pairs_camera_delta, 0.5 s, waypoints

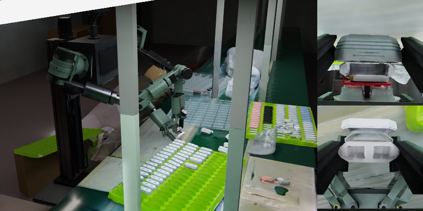R 107 127 1928, 1 94 34, -57 29 -77, 54. L 106 176 1947, 66 71 -23, 58 -28 77, 64. Camera 846, 0 -94 -34

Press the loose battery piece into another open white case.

R: position x=+4 y=+18 z=+4 rotation rx=+3.2 ry=-0.4 rz=+3.5 grip=-10 | L: grip=-4
